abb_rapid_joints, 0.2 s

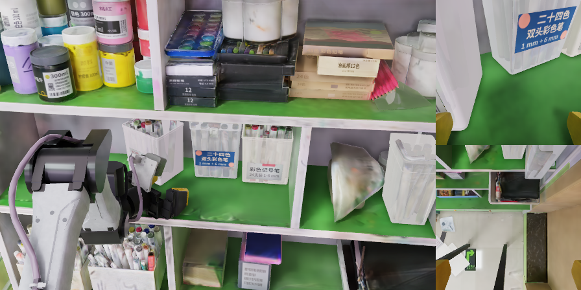R joints -13 77 97 -83 -5 -12, 277 -286 364, 47 -1 -88, 1 -100 1, 94. L joints 9 155 82 60 38 7, 596 232 27, 85 -49 -18, -50 -87 1, 88. Camera -213 21 624, 86 10 -51, 12 -99 0
T_ROB_R: MoveAbsJ [-12.7,76.8,96.6,-82.5,-5.3,-11.8], vmax, fine, tool0;
T_ROB_R: g_MoveTo 94.0;
T_ROB_L: MoveAbsJ [9.1,155.2,81.9,59.9,38.2,7.4], vmax, fine, tool0;
T_ROB_L: g_MoveTo 88.3;

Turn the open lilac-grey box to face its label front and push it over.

T_ROB_L: MoveAbsJ [4.7,154.3,85.2,58.5,30.7,4.6], vmax, fine, tool0;
T_ROB_L: g_MoveTo 87.3;
